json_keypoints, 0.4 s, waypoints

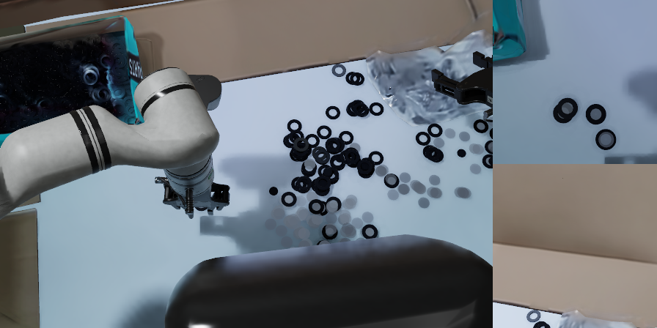R 425 -318 142, 77 24 -60, 28 -96 -2, 63. L 295 82 77, 0 0 -100, -17 -98 0, 25. Camera 45 51 928, 34 -5 -94, -15 -99 0
{"right": {"points": [332.7, -346.3, 213.3, 413.0, -278.0, 142.6, 436.4, -357.4, 141.0]}, "left": {"points": [295.4, 82.1, 197.5, 291.5, 60.2, 77.4, 299.3, 104.5, 77.5]}}

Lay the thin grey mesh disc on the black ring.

{"left": {"points": [292.2, 84.1, 202.7, 288.2, 63.1, 82.6, 295.9, 106.5, 82.8]}}
